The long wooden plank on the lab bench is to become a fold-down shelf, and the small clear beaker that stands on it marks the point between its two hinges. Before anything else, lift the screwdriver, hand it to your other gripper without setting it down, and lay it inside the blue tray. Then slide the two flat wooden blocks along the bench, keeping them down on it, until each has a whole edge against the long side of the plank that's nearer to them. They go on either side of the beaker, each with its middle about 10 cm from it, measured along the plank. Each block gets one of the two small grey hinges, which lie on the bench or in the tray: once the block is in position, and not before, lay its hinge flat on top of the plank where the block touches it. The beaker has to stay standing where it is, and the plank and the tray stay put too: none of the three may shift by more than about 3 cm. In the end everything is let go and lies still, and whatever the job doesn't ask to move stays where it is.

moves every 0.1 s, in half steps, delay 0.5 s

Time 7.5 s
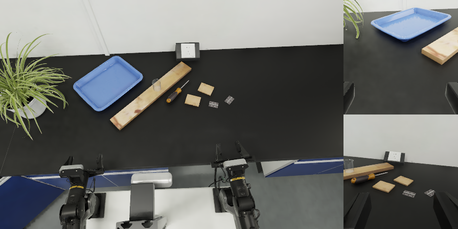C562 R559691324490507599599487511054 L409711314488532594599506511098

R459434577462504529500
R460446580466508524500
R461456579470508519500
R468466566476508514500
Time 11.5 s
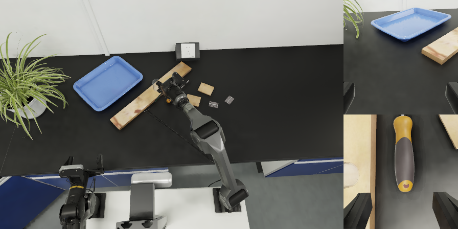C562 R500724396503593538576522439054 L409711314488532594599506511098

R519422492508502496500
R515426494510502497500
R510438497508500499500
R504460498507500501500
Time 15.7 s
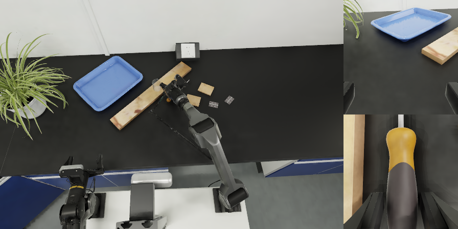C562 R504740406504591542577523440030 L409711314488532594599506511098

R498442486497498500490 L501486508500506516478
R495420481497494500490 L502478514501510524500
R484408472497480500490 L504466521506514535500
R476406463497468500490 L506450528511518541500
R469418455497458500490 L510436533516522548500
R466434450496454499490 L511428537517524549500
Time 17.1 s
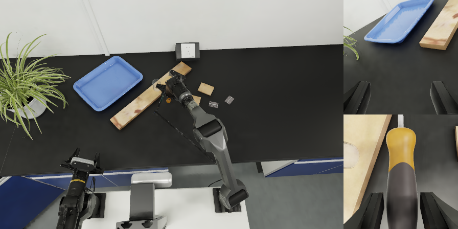C562 R501722395494594534596516475030 L411708321493533594586550488063

R461460439501450508490 L550416547532532540500
R459462439503448510490 L552418547530534539500
R458464437504450511490 L557420545531534538500
R458464437506450512490 L559422544533534536500
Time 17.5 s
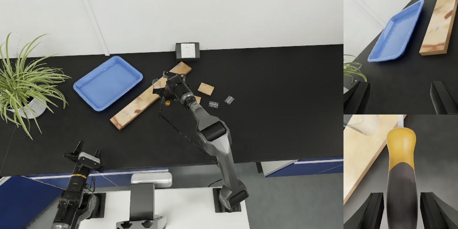C562 R499716388486594531599514502030 L415704326501530595568570478063

R457464438507450513490 L561424543534534534500
R459464439509450515490 L563424542537534534500
R459464439510450516490 L565426541538534530500
R459466439509452517490 L569428539538534530500
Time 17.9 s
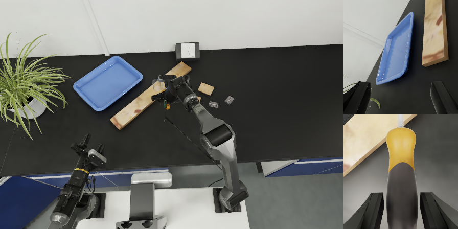C562 R496712380477594526595515529030 L422700331511527596545585471063

R457470438509452517490 L571430536540536527500
R457472438511454519490 L572432534540536527500
R460476438511454519490 L575434531543536523500
R460478438512454520490 L577434528543538523500
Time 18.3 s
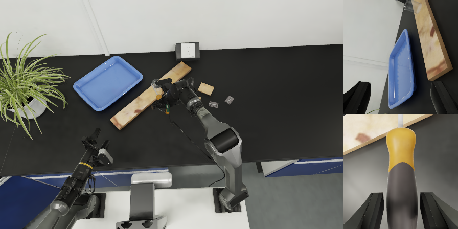C562 R494707372469592522582515555030 L431698335524524594519594471063

R460482438512456520490 L578436524544538519500
R460484438514456521490 L581438520545538518500
R463486456508472519490 L560438517538526507500
R465488460505474519490 L554438515538524504500
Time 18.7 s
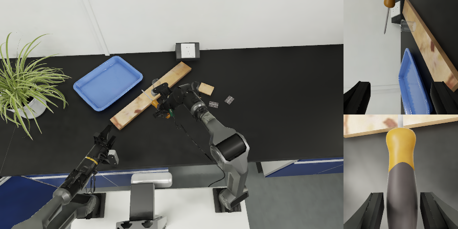C562 R492704364459589519564513575030 L442698339539522589496597478063

R466488463504478518490 L550440514534522502500
R467490461504478518490 L551440512536522500500
R468490470502484517490 L540438511532516498500
R468492472499488517490 L534436512531514494500
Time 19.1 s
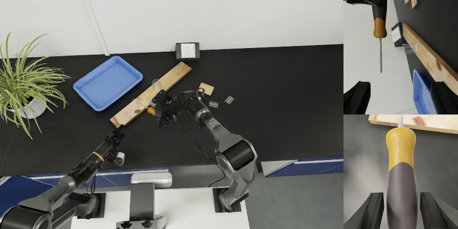C562 R490702356451586516543507590030 L453699340553520582477597491063

R469492475498490516490 L531436512529512492500
R469494475498490516490 L533438510529512492500
R469492475496492515490 L531438509529512492500
R467492477496494515490 L527436511527510491500
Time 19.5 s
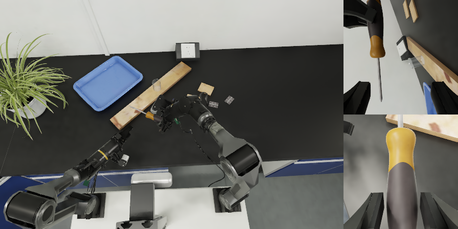C562 R490701352447583515531503595030 L459700340561519577470595500063

R469492478496494515490 L527436511527510491500
R469494478496494515490 L527436511527510491500
R469496481492496514490 L523436510524508489500
R470496484490500513490 L516434512523506487500
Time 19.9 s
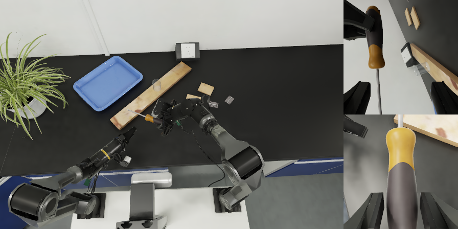C562 R489701350444582515525499597030 L462701339565518574467594506063

R470494486489502514490 L513434513521502486500
R471496488489502514490 L510434513521502486500
R470496489487502513490 L509434515520500485500
R470496489489502511490 L508434516520500485500
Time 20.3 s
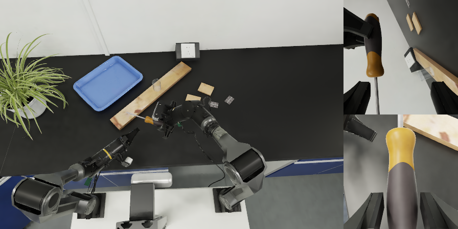C562 R489700349443581515520496598030 L465701339568517571466593511063

R475496490490502510490 L506444512516500487500
R479498494491502508490 L502462507510500490500
R488498499493502505490 L500478503505498494500
R493500499 L499490502
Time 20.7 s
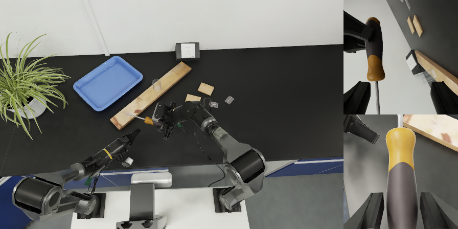C562 R489700348441580514520497598030 L465700339570515570466593513063

L497496500
hold
hold
hold
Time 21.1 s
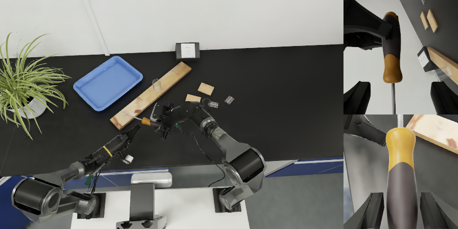C562 R485700347438578512520501598030 L466694340570507571471594519063

hold
L505502507500500500500
L507500513501500498500
L517498524501500496500
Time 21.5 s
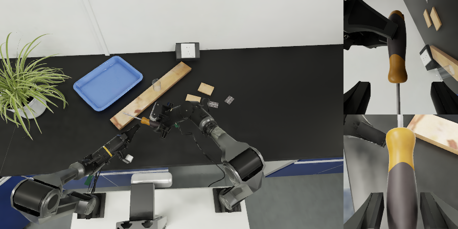C562 R485700347438578512521502598030 L466693340570506571472594520063

L522498530501502496500
L520498526502502497500
L518500522
L516502518
L518500516
L513500513
L513500510
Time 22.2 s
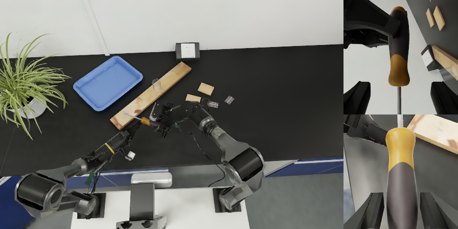C562 R485700347438578511521502598030 L469692344570504571474595520063

L513504510
L513504510502500501500
L511506509
L509504507
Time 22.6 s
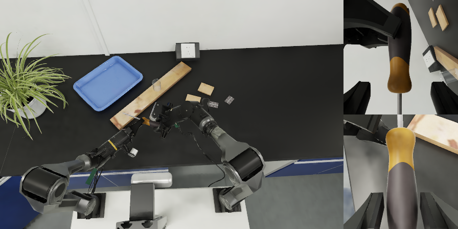C562 R485700347438578511521502598030 L471692347571503571475595520063

L506502505
L505500504
L504500501502500501460
L503500500502500501460
